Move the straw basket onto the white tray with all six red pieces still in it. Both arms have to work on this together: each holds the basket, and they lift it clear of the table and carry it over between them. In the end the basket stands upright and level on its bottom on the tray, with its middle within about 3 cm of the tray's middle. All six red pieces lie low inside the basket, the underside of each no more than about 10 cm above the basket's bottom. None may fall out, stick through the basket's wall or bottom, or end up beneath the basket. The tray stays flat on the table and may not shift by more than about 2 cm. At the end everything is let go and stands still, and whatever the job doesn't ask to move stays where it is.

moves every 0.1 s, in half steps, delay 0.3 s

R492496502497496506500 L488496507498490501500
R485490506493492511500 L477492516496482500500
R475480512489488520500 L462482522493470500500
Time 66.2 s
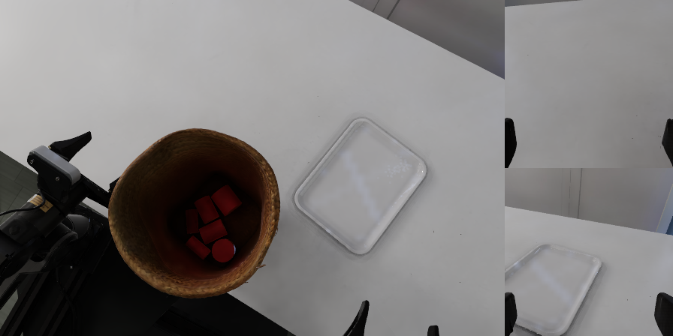C578 R557647219534524591594490468100 L437657289549541577582509443100

R470468515486486524500 L452472528491462496500
R465464516484486525500 L443462529489456497500
R463466517483486526500 L440458528489454497500
R463468517481488527500 L442446524486456496500
R462468518482490529500 L445436520485458495500
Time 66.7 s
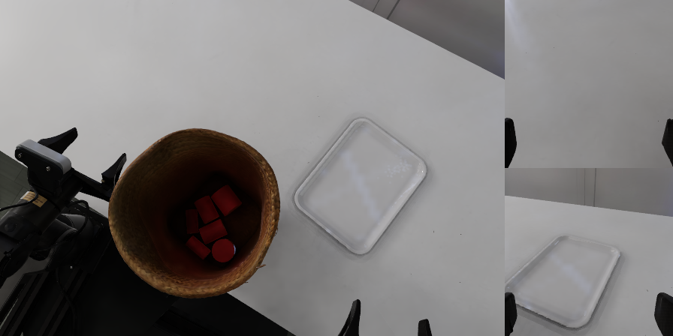C578 R551644221521537591597503477100 L428653293530545584593506464100

R471474514487494521500 L463448512488470495500
R471478514488494519500 L482442506488482495500
R470478515488496519500 L498432501485492495500
R465476516486496520500 L506420499484494493500
R461472516485498522500 L526426489482506492500
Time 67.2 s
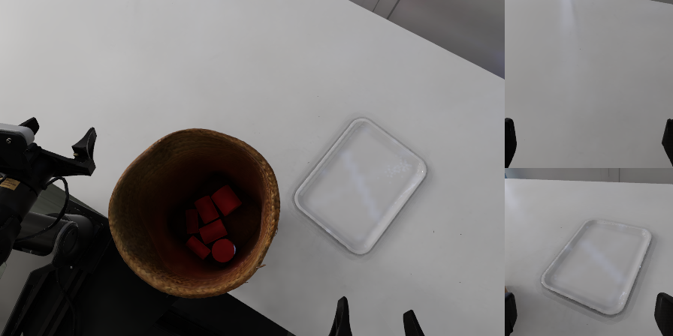C578 R544639223509550586597516481100 L420641296512552585599502485100

R454470517482498522500 L546436480479518491500
R463472517487500517500 L551452477480522493500
R458468520482504517500 L562464471478530494500
R448466521479506519500 L570474464476534495500
R432462523478508522500 L573484458476538498500
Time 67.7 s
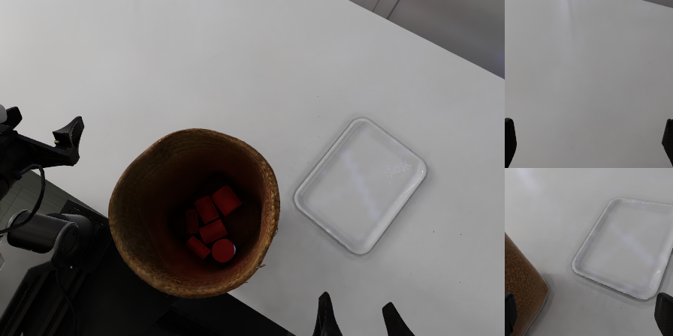C578 R535635226496560580594529482100 L426627294520561577598495479100

R426462524478510522500 L572492456476538498500
R447470519483510514500 L553498467480526498500
R445474516485510511500 L547504470481522499500
R442476515487512510500 L545508470481522499500
R440476516487512510500 L543510471481522499500
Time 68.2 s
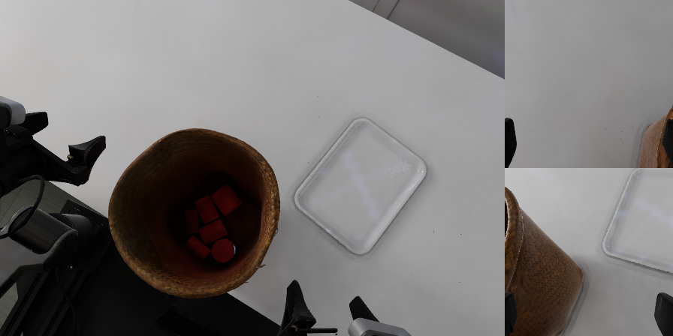C578 R522629229490570570588539474100 L438624287537570561590490458100

R449478516491512508500 L536510475484520500500
R459482512493510504500 L535510477486518499500
R469486511494510501500 L530508480487516498500
R475488510496508500500 L525506483490512499500
R480488509497506499500 L522504485493510500500
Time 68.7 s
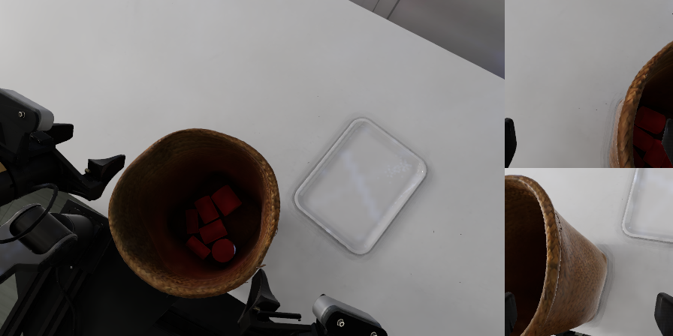C578 R510626232490577564583542463100 L446627281544576547583484447100

R483490507498504501500 L517504490493508500500
R486488508500504500500 L517504493493506500500
R486490508500504500500 L515504494493506500500
R484490509499506498500 L516504491492506498500
R489492509 L514502492495506499500
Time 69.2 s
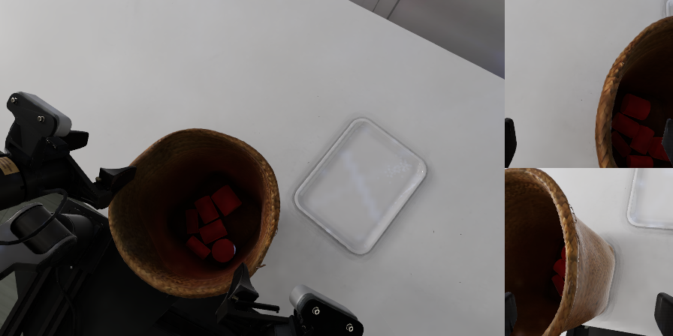C578 R506625233491579561581541459100 L449628279547578541580481443100

R495492507 L510500494
R499494505 L506500499
R500494504 L504500500
R501494506 L504500500
R503494505 L505500497
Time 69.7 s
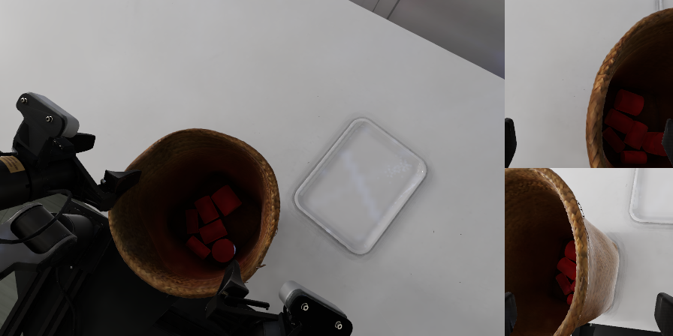C578 R503625233493580560580540456100 L450629278548579538579480442100

R503492505 L503498498
R503494505
R502496503
hold
hold
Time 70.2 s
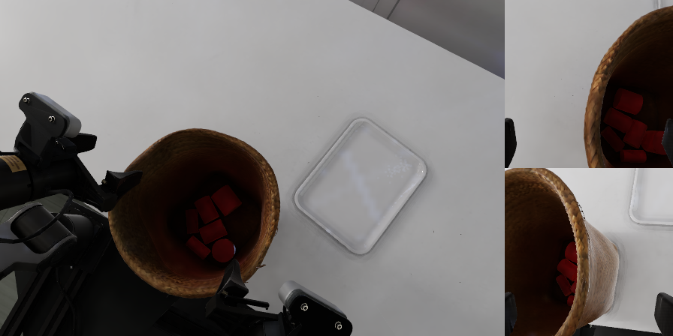C578 R503624234493579561580540456100 L451629278549579537578479441100

hold
R500518521500498500465 L505520497500496500465
R500534537500496500465 L509534495499494498465
R498534536500494500478 L506534499500492500479
R494538529 L502530503504492500500
R493538525 L502526503506494499500
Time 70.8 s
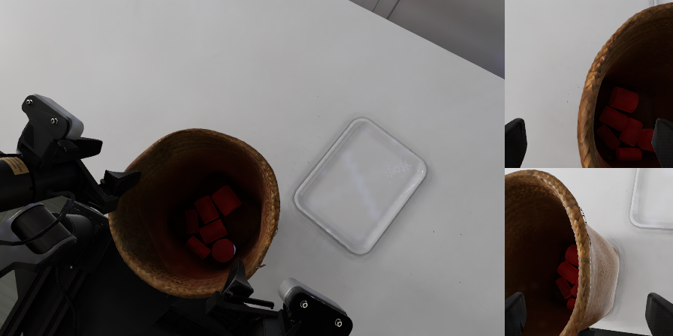C578 R504625237494579562581540457069 L452631276549580535578478442069

R495538524 L503526505505496497500
R493534520 L501520506505496497500
R495528515 L502514503505498497500
R494524510 L500510504505498497500
R494524510 L500510504505500497500
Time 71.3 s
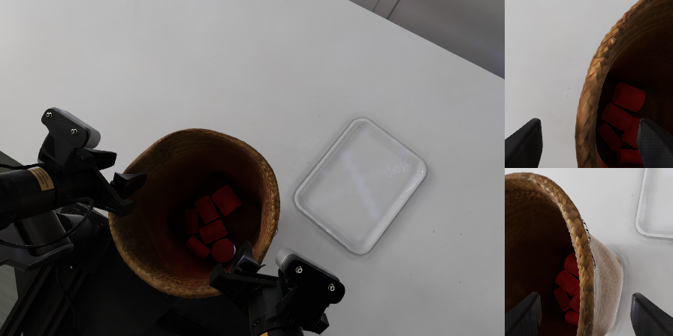C578 R504632243493579561582539459065 L453638275547581536580478445066

R496524509 L500510504505500497500
R496524509 L500510504505500497500
R495522507 L500508504505500497500
R495518503 L499504505505500497500
R497514499 L499500505505500497500
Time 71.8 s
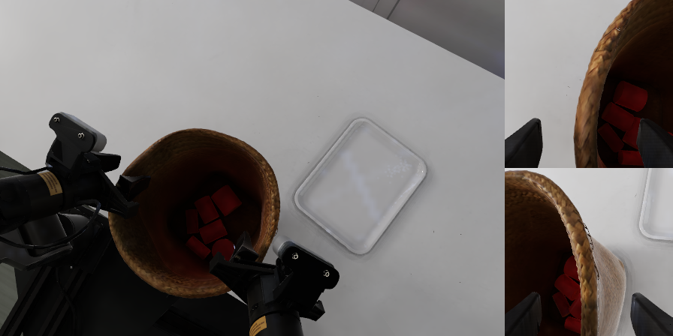C578 R503634245493579561582539459065 L454640275546581536581478445066

R499510498 L499498505506500499500
R499510498 L499498505506500499500
R498508497 L499498505505500497500
R498508497 L498500504
R498508497
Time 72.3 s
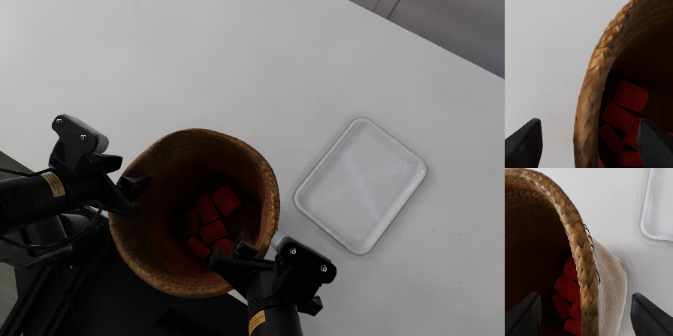C578 R503636246493579561582539459065 L454641275547580537581478445066

R499504498
hold
hold
hold
R500500500501500502460 L499500503501500502460
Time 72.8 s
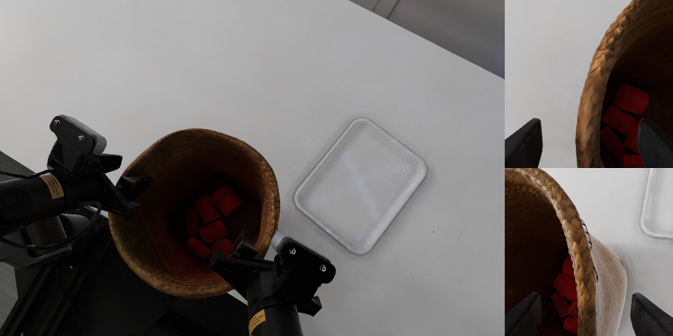C578 R503637245492579560582539459065 L454641275548579538581478445066

R500500500500500500460 L500500500501500502460
R500500500500500500460 L500500500500500500460
R500498500500500500469 L500500500500500500469
R500498500500500500481 L500500500500500500482
R502498499500502500488 L499500498498500501488
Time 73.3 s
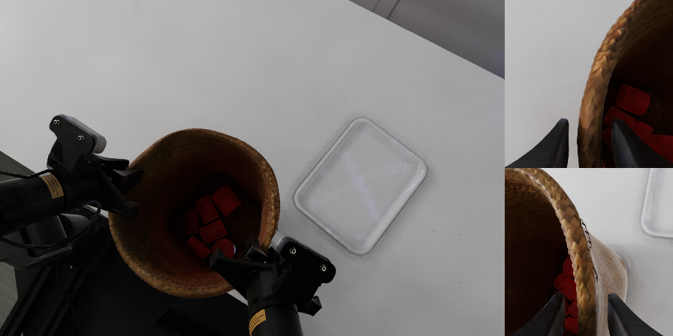C578 R503637246492579560582540459019 L453641276547579538581479445019

R502498499500502500488 L499500498498500501488
R502498499500502500488 L497500499498500501488
R502492499 L497494499
R502488499 L499488498
R502466499 L499468498
R503444501 L500448500
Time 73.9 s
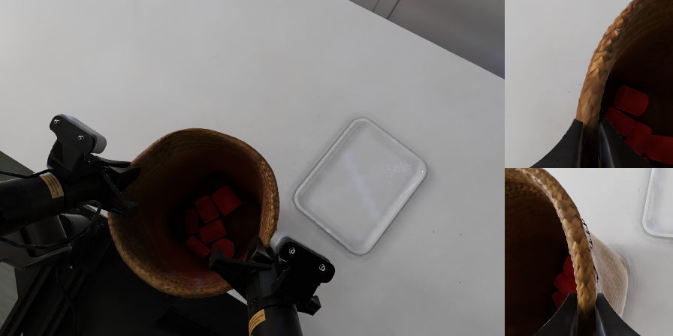C578 R502637245492579560582540459013 L454640276548579538580478444014

R504428502 L501434502
R504426502 L501430502
R504448500 L503454501
R503470501 L503476501
R504486502 L503492501
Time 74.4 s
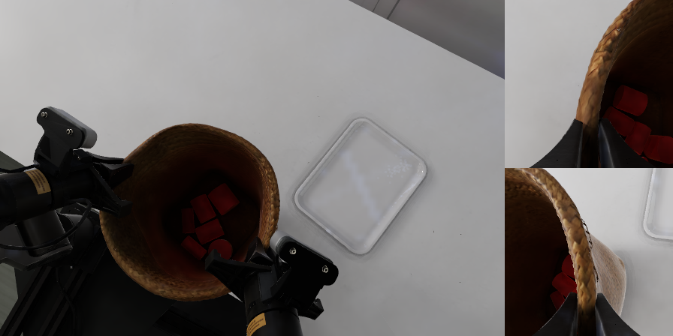C578 R502628245492580560582539459013 L453631276548579538580478444014

R504490502 L501496502
R502490503 L501496502
R502490503 L502494503
R502492503 L501496502
R502494503
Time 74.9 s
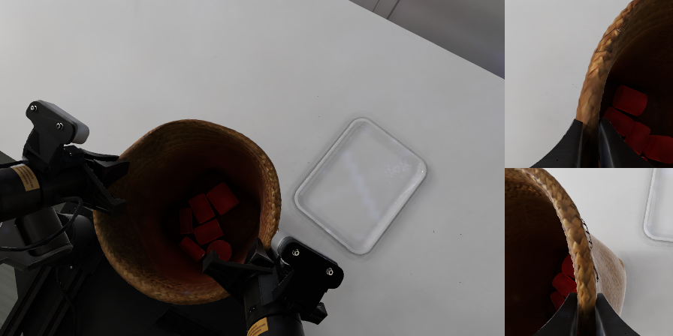C578 R502626245492580560582539459013 L453629275548579537580478444014

R501496502
R501496502
R501496502
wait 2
R515498505 L515500505
R530498508 L528500509
R555498515 L555500515
R572498516 L573500518
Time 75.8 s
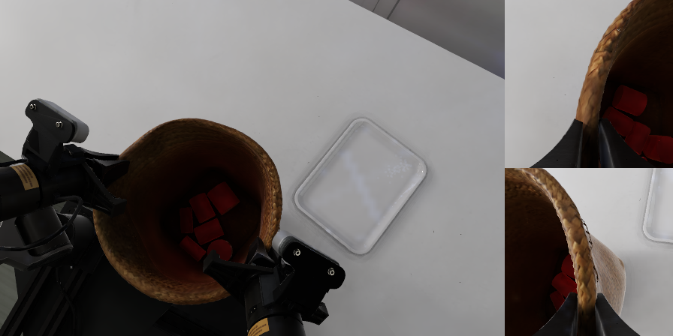C578 R504625246493580559582539458013 L455628276548580537580478445014

R555498512 L556502514
R557498511 L556502514
R564500514 L565502516
R575500517 L576500519
R580498518 L581500520
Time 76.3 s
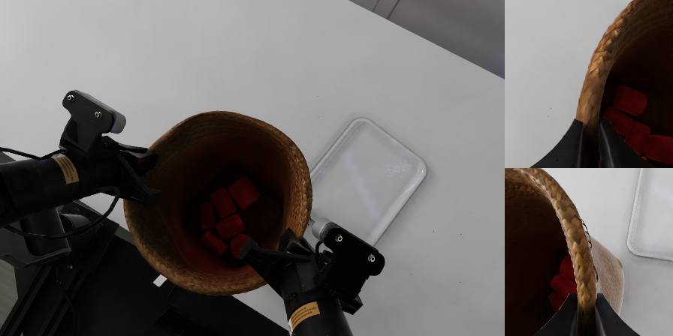C578 R515625249493581559583538458013 L466628278548580537581477445014

R580498518 L582502522
R577496520505498504490 L580504523
R575496521505498504490 L579502524
R576496523505498504490 L579504524
R574494524505498504490 L576504523
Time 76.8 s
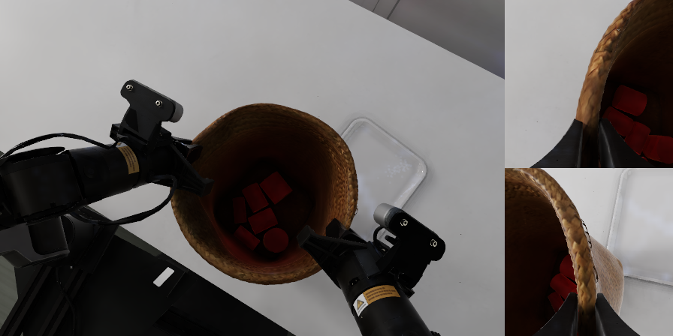C578 R533625252493581558582538458013 L484629282548580536580477445014

R575492526505498504490 L577502525
R575490526505498504490 L577502525
R575490526505498504490 L577502525
R575490526505498504490 L578502527
R575490526505500504490 L578502527
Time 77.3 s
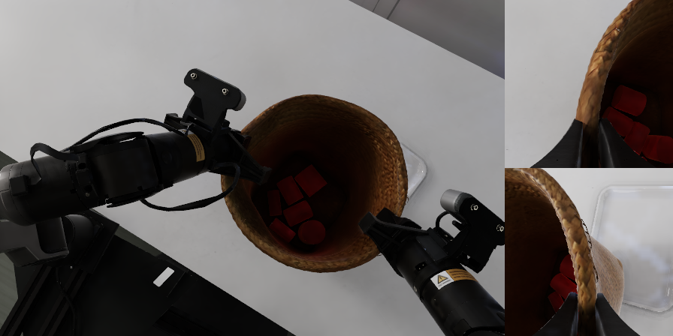C578 R550626256492581558582538458013 L501629286547580536581477445014

R573490527506500506490 L575502526
R571494526506500506490 L575506526
R571498526504500507490 L575510526
R557498523504500507490 L559510522
R549508520504498507490 L550522519
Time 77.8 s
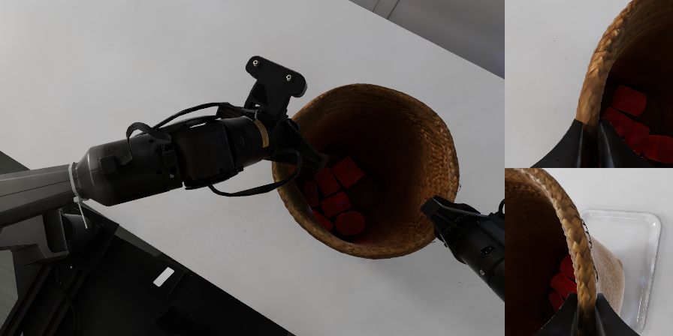C578 R571626261492581558583538458013 L521630290548580536580477445014

R539518519505500509490 L542530517
R531518517505500509490 L535532517
R516520516506500506490 L520534514
R504518514506500506490 L507534512
R498516513506500506490 L502532511
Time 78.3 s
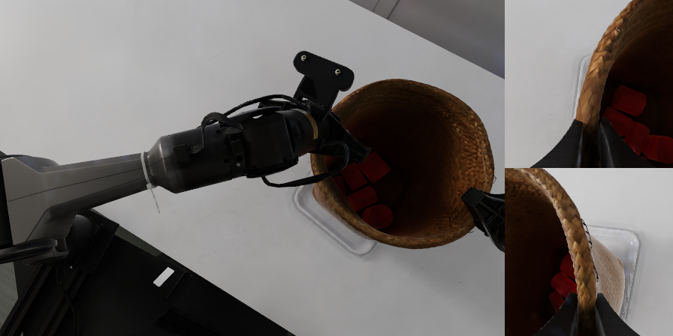C578 R581630263491581558583538459013 L532633293547580536581477446014

R494518510506502506490 L499534510
R493512508507502508490 L498528508
R491510508507502508490 L495526507
R490512506504502507490 L494528506
R490516506504502507490 L494534506
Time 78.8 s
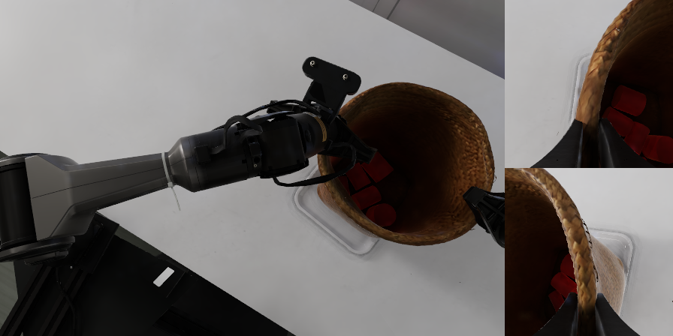C578 R584634264491581558583538459013 L534637293548580537581477446014

R489518504504502507490 L493536504
R487516505504500507490 L491534505
R489512504502500508490 L490528503
R489508504502500508490 L492524502
R488508503502502508490 L490524503501500506490
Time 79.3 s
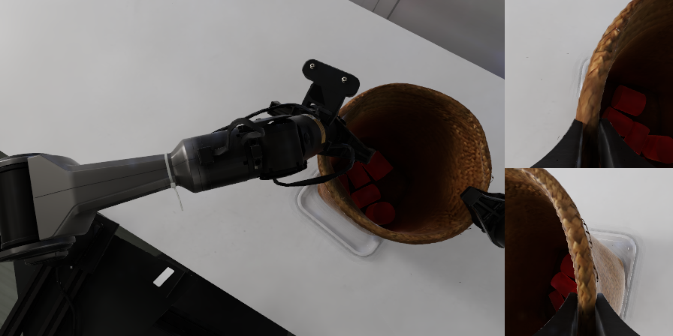C578 R584636264492580559583539459013 L535639294548579538580477445014

R488508503502502508490 L490524503501500506490
R488508503502502508490 L490524503500500507490
R486508504502502508490 L489522502500500507490
R486506504501500509490 L489520502500500507490
R488506503501500509490 L489520502500500507490
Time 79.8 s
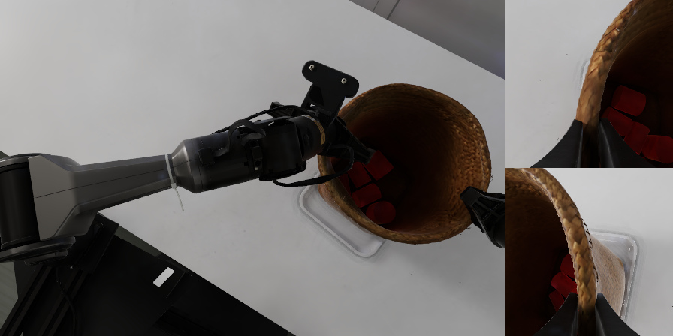C578 R584636264492580560583538460013 L535640294549579538580477445014

R488506503500500507490 L489518502500500507490
R488504503500500507490 L489518502500498507490
R492504502 L489518502500498507490
R494504501 L489520502500498507490
R494504501 L489518502500498507490
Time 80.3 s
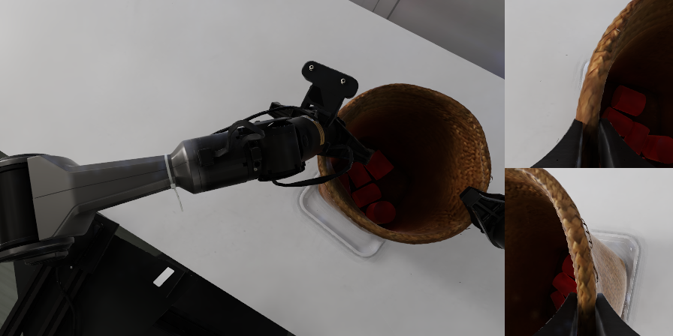C578 R584636264491579560583539460013 L535640294549578538580477445014

R496504500 L492516502499500505490
R496504500 L494516501499500505490
R496504500 L494516501499500505490
R496504500 L492516502499500505490
R496502500 L492516502499500505490
R497502502 L492518502500500507490
R497502502 L492518502498500508490
R496502500 L494516501499500505490
L494516501499500505490
L494516501499500505490
L493516500499500505490
R497502499498502501540 L496508498499500505540
R497500499500500500540 L498504497499500505540
R503492494500496493540 L498488492498498504540
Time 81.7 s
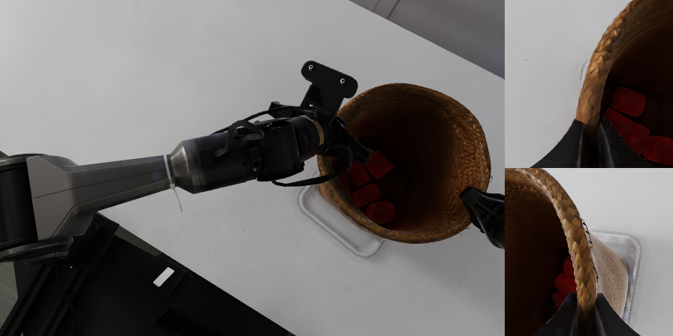C578 R583636265490579561581542459017 L535640294549578538580477444018

R524476489506492478540 L506458487499500494540
R529448479510494473540 L500426479501502490540
R531420466513498471529 L499396470501502486528
R533404460517500469513 L499370466501504481511
R534400462519500468500 L500356463501504478500
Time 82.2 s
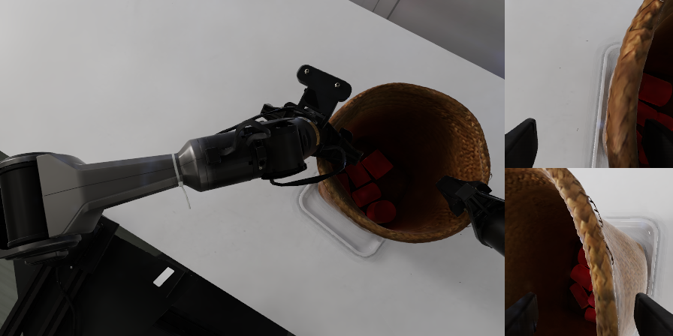C578 R579637264484579560575549455087 L529646295538584538583486447089

R531426473513498471500 L509382467500504477500
R526450485510496473500 L514412473501504478500
R526468492507496475500 L519432477500504479500
R527474494505496476500 L520438479500504479500
R527474494505496476500 L520438479500504477500
